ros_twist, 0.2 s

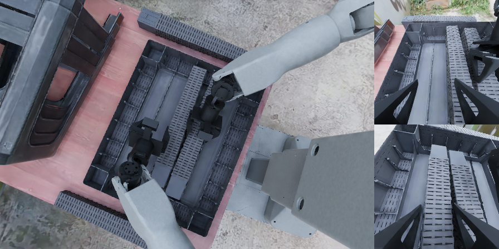R 388 -33 76, 11 72 -69, 99 -2 14, 66. L 531 -18 119, 1 -76 -65, -100 3 -4, 78. Camera 397 37 967, 4 -11 -99, -95 -32 -1

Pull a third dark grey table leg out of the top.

right_twist: {linear: {x: -0.001, y: 0.028, z: 0.000}, angular: {x: 0.00, y: 0.00, z: 0.00}}
right_gripper: {position: 0.067}
left_twist: {linear: {x: 0.000, y: 0.000, z: 0.000}, angular: {x: 0.00, y: 0.00, z: 0.00}}
left_gripper: {position: 0.078}
